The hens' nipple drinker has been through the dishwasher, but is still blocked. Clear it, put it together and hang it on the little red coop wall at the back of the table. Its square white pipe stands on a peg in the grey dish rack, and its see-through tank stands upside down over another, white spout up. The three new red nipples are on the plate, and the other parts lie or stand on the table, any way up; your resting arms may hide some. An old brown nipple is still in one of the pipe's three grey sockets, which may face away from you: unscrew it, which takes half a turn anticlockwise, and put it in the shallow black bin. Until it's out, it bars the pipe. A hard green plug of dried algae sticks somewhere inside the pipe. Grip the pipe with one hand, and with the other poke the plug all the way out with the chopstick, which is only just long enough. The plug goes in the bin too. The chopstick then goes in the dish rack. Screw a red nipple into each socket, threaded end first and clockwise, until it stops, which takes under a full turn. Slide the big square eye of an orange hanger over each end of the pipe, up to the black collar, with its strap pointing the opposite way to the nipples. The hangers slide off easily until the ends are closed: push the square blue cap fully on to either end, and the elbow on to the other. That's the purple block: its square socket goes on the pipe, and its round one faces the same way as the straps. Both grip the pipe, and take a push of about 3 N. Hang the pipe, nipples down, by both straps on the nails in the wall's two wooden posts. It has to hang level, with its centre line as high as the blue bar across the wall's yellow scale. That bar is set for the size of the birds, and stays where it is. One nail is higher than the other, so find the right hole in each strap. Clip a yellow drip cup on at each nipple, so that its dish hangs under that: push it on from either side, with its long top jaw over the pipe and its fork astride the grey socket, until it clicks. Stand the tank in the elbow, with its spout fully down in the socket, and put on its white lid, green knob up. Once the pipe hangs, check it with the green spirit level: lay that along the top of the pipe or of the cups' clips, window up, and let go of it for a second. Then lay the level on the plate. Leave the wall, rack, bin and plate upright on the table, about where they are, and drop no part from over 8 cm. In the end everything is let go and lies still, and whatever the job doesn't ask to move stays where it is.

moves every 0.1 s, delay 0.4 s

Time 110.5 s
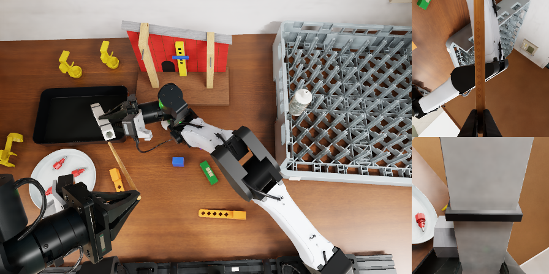C569 R431664320404489474492422562024 L471618266568552552499430572006

L499501503
L499501503
L499500503
L499500502
hold
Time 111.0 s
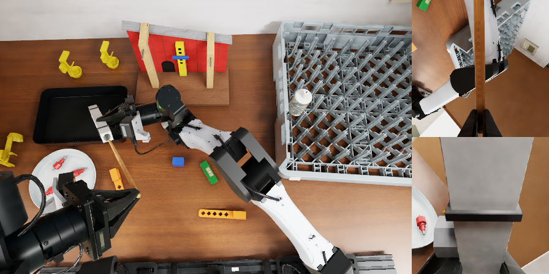C569 R430664318404489473492422562024 L471618266569552551500430571006

hold
hold
hold
L499500501
L498501502
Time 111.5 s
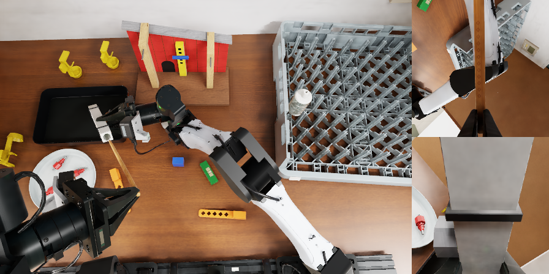C569 R430664319404489474492422562024 L471618267569552551499430572006

L496503503
L496504503501501499495
L496505503
L496505503
L497505503501503499495
L497505503501503500495
L497504503
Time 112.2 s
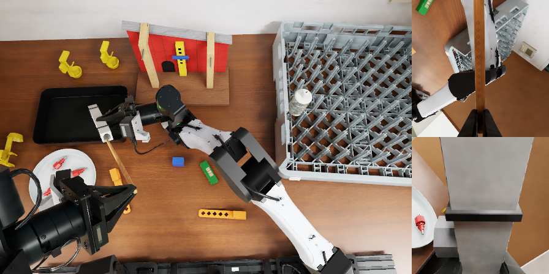C569 R430664319404489474492422562024 L469619268568551552498430571006

L498503502
L499502500
hold
hold
hold
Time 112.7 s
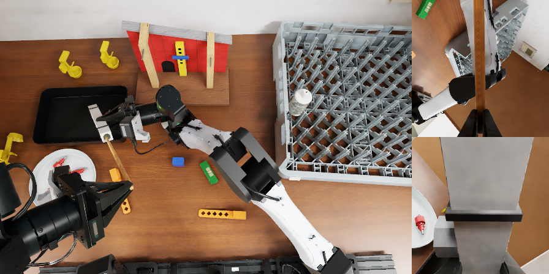C569 R430664319404489474492422562024 L467621270569551552499430571006

hold
hold
hold
hold
hold
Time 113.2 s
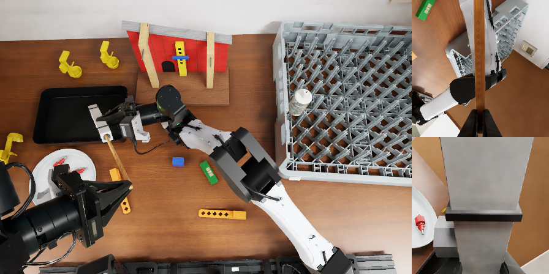C569 R430664319404489474492422562024 L467621270569551551500429571006

L496505505
L493510511
L488516518
L485520523
L482523525
L482523525
L481525525
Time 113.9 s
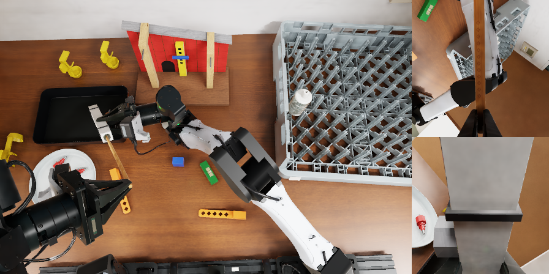C569 R430665318404489474492422562024 L465624273570551551498430572006

R500498499 L480526526
R500498499 L480526525
R500498499 L480525525
R500497498 L479526526
R500497498 L479527526
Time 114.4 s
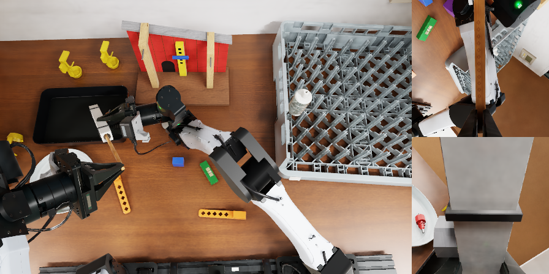C569 R430665319404489475493422562024 L458634283570550551498430572006

R500496498 L479527525501499503495
R500496498 L480526524501499503495
R500496499 L481524521500499503495
R499496499 L482521520500500504495
R499496500 L483520518500500504495
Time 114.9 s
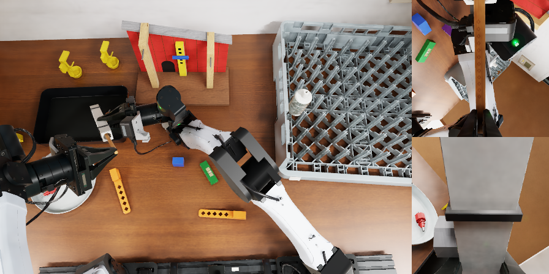C569 R430665319404489475493422563024 L450644294572548550497430571006

R499496500 L484517516500499504495
R499496501 L487511512501499504495
R499496501 L488508511501499504495
R499496501 L488508511501499504495
R499496501 L488508512501499504495
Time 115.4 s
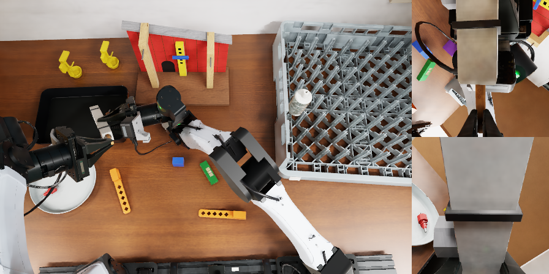C569 R430666319404489474492422562024 L445652302572548550497430571006

R499497501 L489506511501499505495
R499497500 L488508511500499505495
R499498499 L486510512499498506495
R499497498 L485511513499498506495
R499496496 L486510511499498507495
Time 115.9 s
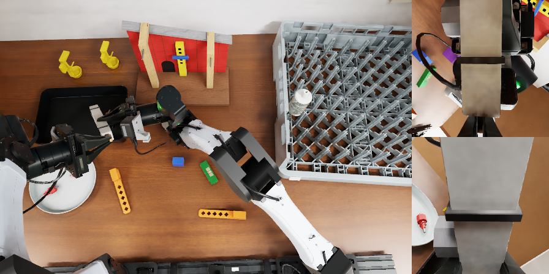C569 R430665319404489474492422562024 L444654304573546550496429570006

R499495494501497501490 L486509509499498508495
R499494493501496501490 L486508508499498508495
R499495494501497501490 L486508508499498508495
R499495494501497501490 L486508508499498508495
R499495494501497501490 L486509508498497508495
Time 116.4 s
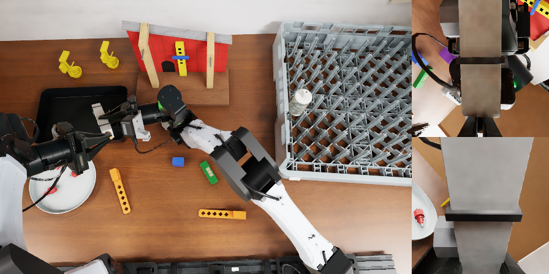C569 R430666321403489477494423563024 L444655305575544550495429570006

R499495493501497501490 L486509508498497508495
R499495493501497501490 L486509508498497508495
R499495494501497501490 L486509508498497508495
R499495494501497501490 L494501499498498508495
R499495493501497501490 L502493489498498508495
R499495493501497501490 L508484480498498508495
R499500496 L513479475498498508495
R500504503497501498490 L516477474499499505495
R502505509497504498490 L518475474499499504495
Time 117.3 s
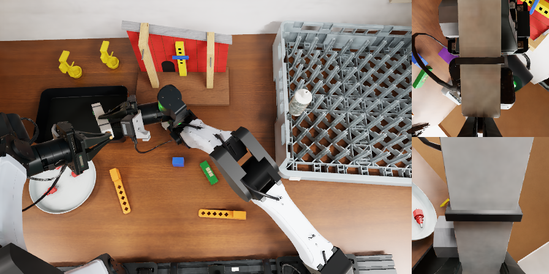C569 R430665320404488475494421561024 L444654304574544550495429570006

R502504510497504499490 L520474474
R502503510498504499490 L521472474
R502503509498504499490 L514479483
R501503507499503500490 L514477483502500503495
R501502504 L516473481
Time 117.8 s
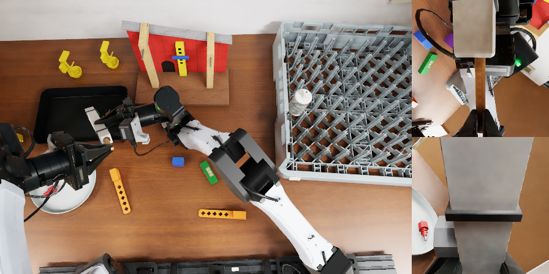C569 R429664316405488470490421560024 L450645293571549551498430571006

R501502504 L520467475502499503495
R501502503 L514474482
R501502502 L513475483
R501503501 L515474480
R502503500 L519468475
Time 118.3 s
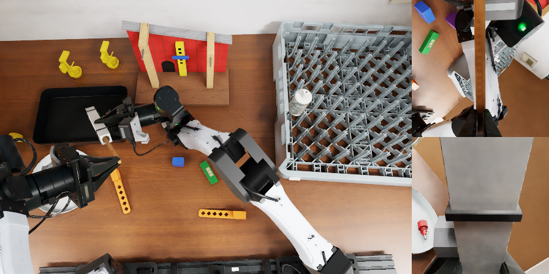C569 R429664317405488471491421561024 L457637284571549550499430571006

R501503500 L514475481
R501503500 L513475481
R501503500 L515473478
R501502500 L518468475
R503495502 L518465474500498501495
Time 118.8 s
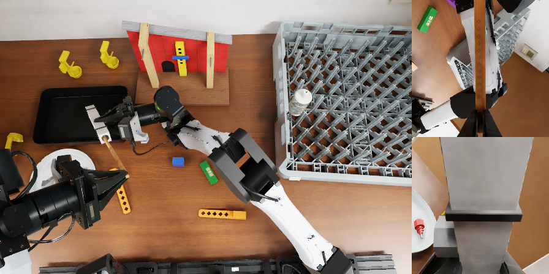C569 R429664318405488472493421561024 L464627275571549551499429570006

R505488503500501499490 L517463474
R505486502 L511472481499496500495
R510469503502501501490 L507483486497495499495
R514449504506501503490 L505489489497495499495
R514442504507501504490 L504490492498496499495
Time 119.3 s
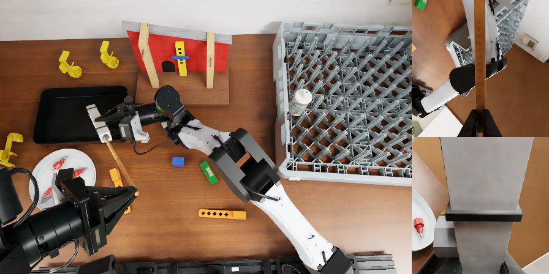C569 R430665318404488473492422562024 L472616265572549549501428570006

R518439505509502505490 L503495492499496499495
R521445504509502505490 L503501493499496499495
R523451504508502504490 L504507492498497499495
R516464501506501503490 L502509495497497499495
R518463500507500502490 L501508498497496499495
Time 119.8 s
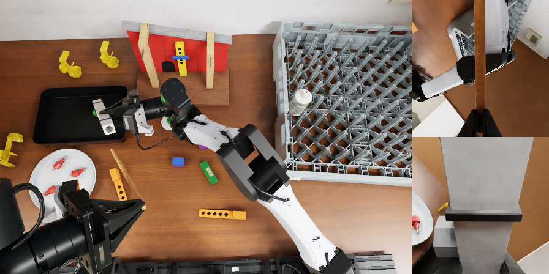C569 R435655322403489477494422563024 L475613261573550547498433574006

R520460499507500502490 L501507498498497499495
R525453500509501503490 L502508496498497499495
R530448501510502503490 L503509497498498499495
R532449500509503503490 L504510498
R532452498509503502490 L503512499498498500495
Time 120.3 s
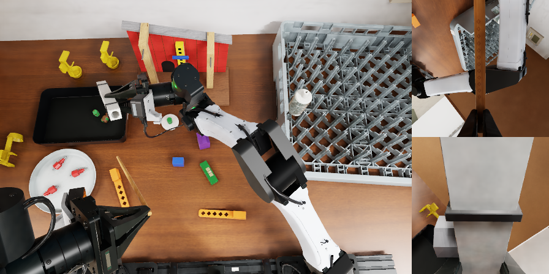C569 R442644325403488481498420560024 L477616258574549546496435576006

R533457497508503502490 L503512500497498500495
R534461496508503501490 L503511502497498500495
R535463495508503501490 L504510502
R538467495507503500490 L506509503499499500495
R540471494506504499490 L507508505500500501495
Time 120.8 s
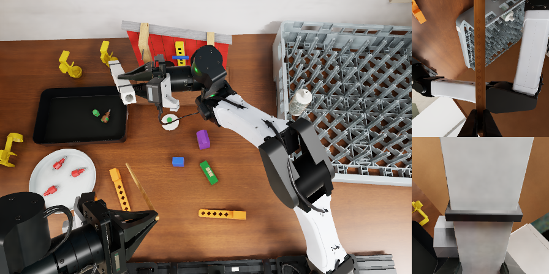C569 R455628329402487487504417555024 L479621257576550542497438579006

R539475494505504498490 L508507508499500502495
R540482495504505498490 L512507512500502503495
R541488495503506497490 L517508517500503504495
R541494496501506496490 L518509519500504505495
R540499497500507495490 L522508521501505506495
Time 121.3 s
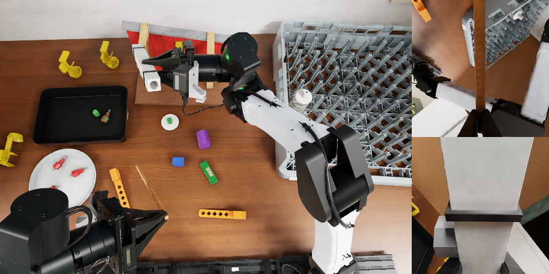C569 R471619331401489496507416554024 L483625258578550538500439580006

R539502497499508495490 L526505523504507507495
R538504497500508495490 L529503524505509507495
R539504498500510495490 L532499525507509506495
R540503498501511495490 L535491525510510504495
R539501498501511495490 L535488522511511503495
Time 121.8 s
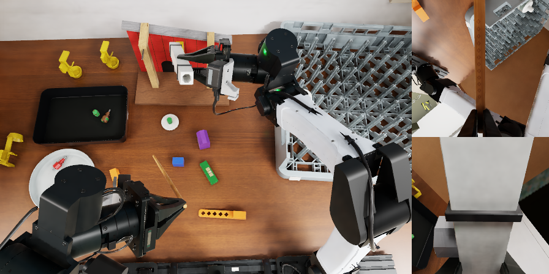C569 R489620333401496509509420559024 L492629265579555528512441580006

R539497497502512495490 L534489520510510502495
R540494496503512494490 L534488519511510501495
R541492495503512494490 L534489517511509500495
R541491495504511495490 L533490516511508501495
R541492494503510496490 L533490515511507501495
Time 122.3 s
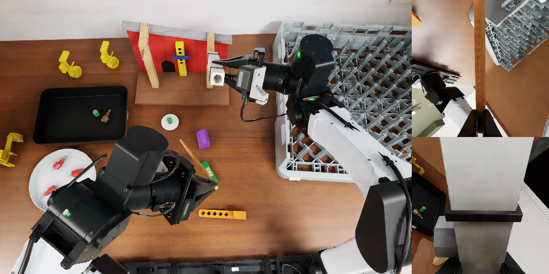C569 R506624334404505526513425564024 L506633274577561517529442576006

R541495494501509496490 L533489516512507501495
R525496494502505497490 L523488512511504500495
R525496495502504497490 L524489512512503501495
R529499495499505498490 L529488514513504501495
R539500496497507498490 L537489517515505502495
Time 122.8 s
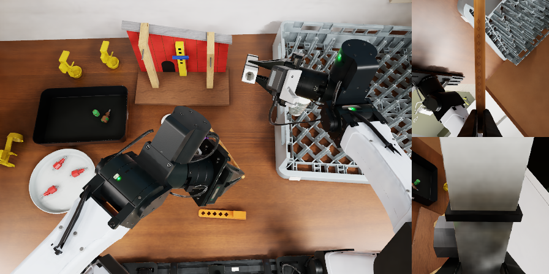C569 R525624334411513544521427565024 L518635280577563510540439568006

R539500497497507499490 L539493519515505503495
R537500498497506499490 L541493518516504502495
R535500499496505500490 L542492519516504502495
R521494498 L529490514513502501495
R521491501502501500490 L530490515513502500495
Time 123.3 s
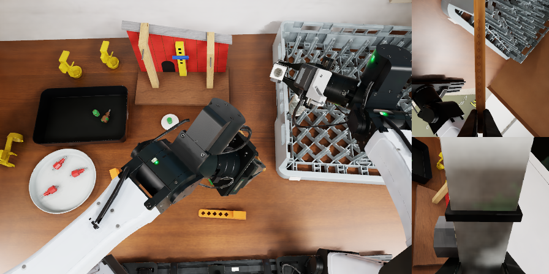C569 R541626335419519555529432567024 L530637284575565510548435558006

R525492504500502500490 L536490516513503500495
R534496506497504500490 L545492517514504500495
R522495506 L533494512511503500495
R522497507501501499490 L532495512510502499495
R526499507499502499490 L537492513511503497495
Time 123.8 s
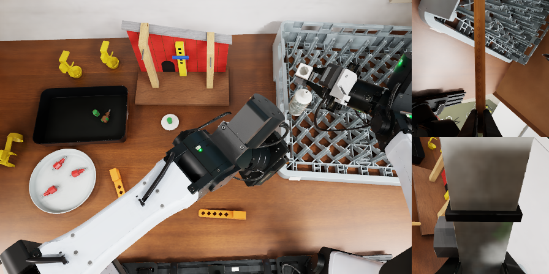C569 R556630336427526563538439570024 L542638289574566512554430547006

R536501509497505499490 L546494514511504497495
R525498508 L534497509509503498495
R525498508500502498490 L534498509508503497495
R529500507499503497490 L537496510508503496495
R538502509498505496490 L545498511508504495495
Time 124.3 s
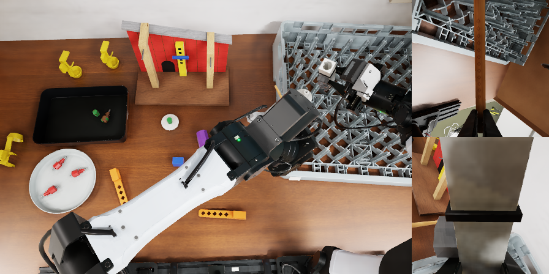C569 R570633337434532567546447571024 L556642294574566513557428538006

R527500508500503496490 L534499506506503497495
R527500507500502496490 L534501506505503496495
R530500505499502496490 L538500507505503494495
R537502506498504495490 L543502508505504493495
R537502506498504494490 L541513504504505495495
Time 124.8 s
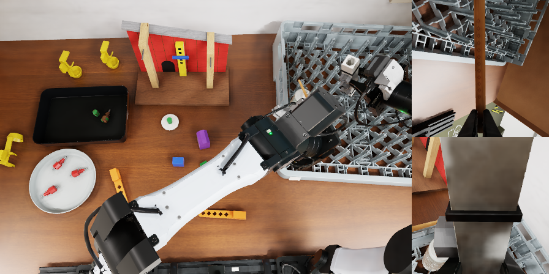C569 R583636339442540571552451570024 L568647298575565511559426532006

R534502505498503494490 L540518503503506494495
R522499505501501496490 L529509500503504495495
R513497505502499497490 L521512498503503496495
R505496504502497498490 L517513497503502496495
R502495505503497499490 L513522496503502497495
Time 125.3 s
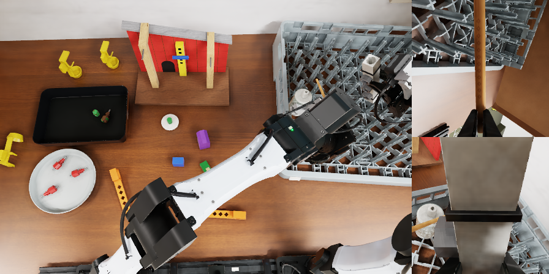C569 R597639339451549572557455569024 L581655302579561510557423528006

R501495505504497500490 L508538493
R500495505503496500490 L506536492
R499495504503496501490 L506530493
R499495505503496501490 L507521494
R498494504504497501490 L507519494
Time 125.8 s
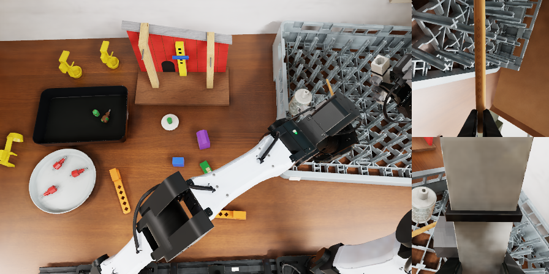C569 R601640339454552572557454568024 L585662304582557509553419525006

R497494503503497501490 L506520493
R497495502503497501490 L506517493
R497496502502498501490 L506514493
R498498500 L507512494
L507513494
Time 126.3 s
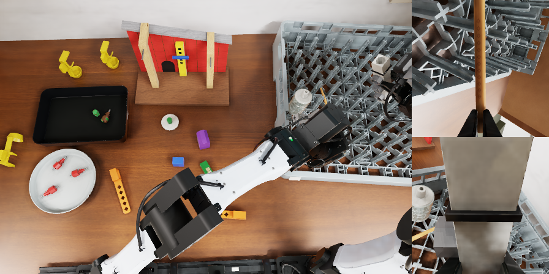C569 R602640340454551572556453569024 L585671304581558509554420526006

L506515494
L506516493
L506512493
L506509494
L506506494
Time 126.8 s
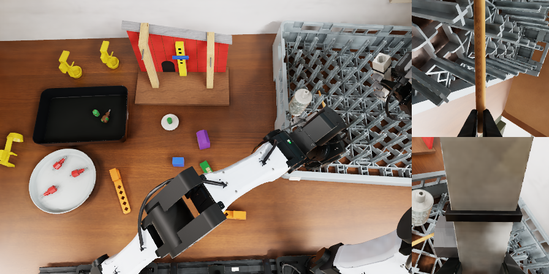C569 R601639340452549573555452569024 L585674304581558509554420526006

L507505494
L506505494
L506505494
L505505495
L503504498
L501502501
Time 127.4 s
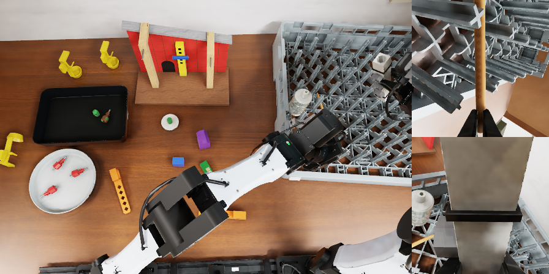C569 R601639340452549573555452569024 L585676303581558509554420526006

L500500502
L500498502
L500498502
L500498501
hold
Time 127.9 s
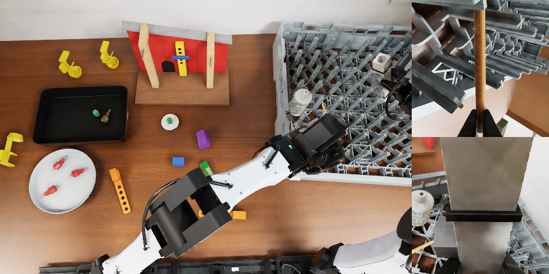C569 R601639340452549572555452569024 L587678302581558507555420525006

hold
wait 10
R492501499497500501490 L500499500500500499514
R485501497494500503490 L500498500500500499513
R477501495491500505490 L500497500500500500510
R470499494489500506490 L499496499
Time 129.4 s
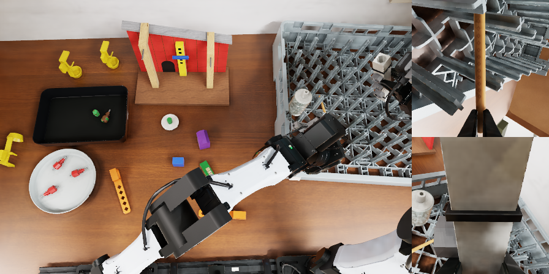C569 R601639340452549572555452569024 L587678302581558508555420525006

R464497493488500506490 L499488500
R463494492488500506490 L500480500
R463491490488501506490 L502463501
R463487490489501505490 L504447503502500496500
R463486490489502505490 L500438505502498495500
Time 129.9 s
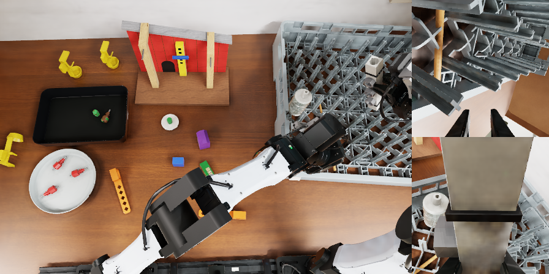C569 R595643338448556565558467574024 L586678302580559508556421525017

R463487490489502505490 L495434507502497495500
R463488489489502506490 L481439505501493497534
R464489488488502506490 L470445504500489498534
R467489489489502506490 L460460502498486501517
R471489491491502505490 L452479503496484504500
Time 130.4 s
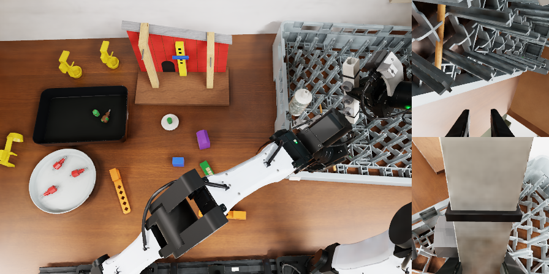C569 R582644334443563553560488579024 L585672301577563506560425528017

R473488492493502504490 L449494505495483506500
R480487493496501503490 L461497508496486504500
R479487492496501503490 L461495507496486503500
R478488492495500503490 L457494505496485504500
R474488491494500504490 L450493504495483505500
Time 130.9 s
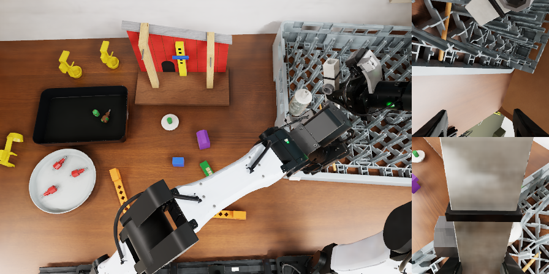C569 R571645331439567542562507578024 L572661298574566514559427536051

R479488493497500503490 L461489506497486502500
R479489492496501503490 L461490506497486502500
R477490491495500504490 L457495505496485504500
R473490489493500505490 L450498503495483506500
R478490491495500504490 L461495505497486503500
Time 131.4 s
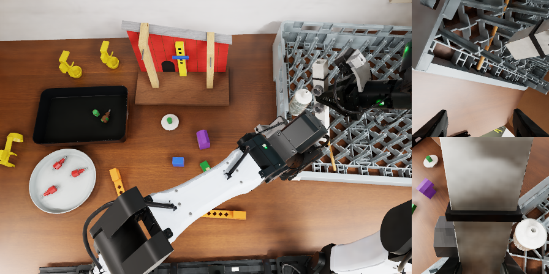C569 R565645330436568536562517577024 L558664298565573520558435549051

R478490492495500504490 L461494505498486503500
R476490491495500504490 L457497504497485504500
R473490490494500505490 L449500502496483506500
R478490491495500505490 L461497504497486503500
R478492490494500505490 L461496503497485503500
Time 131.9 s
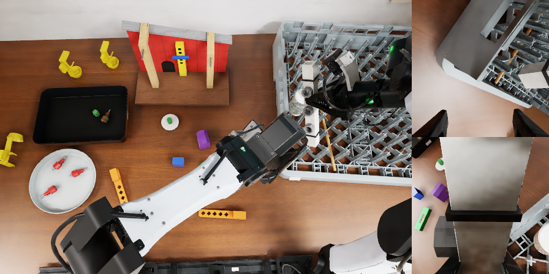C569 R559645328434569530562527574024 L544665297557579524555442560051

R476493490494500506490 L457499502496485504500
R471494489492500507490 L449501501495483506500
R476494490494500506490 L461498503498486504500
R476497489493500506490 L461498502498486504500
R475501489492500507490 L457501500497485505500
